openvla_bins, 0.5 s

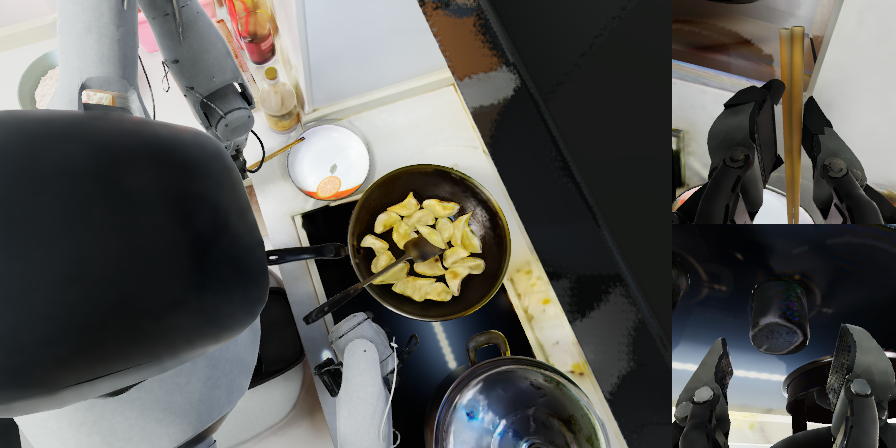R 77 242 941, 14 18 97, -58 -78 23, 67. L -243 -108 1021, -17 43 89, -55 -79 28, 11. Camera 1026, 0 -27 -96

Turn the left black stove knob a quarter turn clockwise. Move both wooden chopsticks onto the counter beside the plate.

127 127 123 139 156 55 200 49 115 158 138 128 130 0
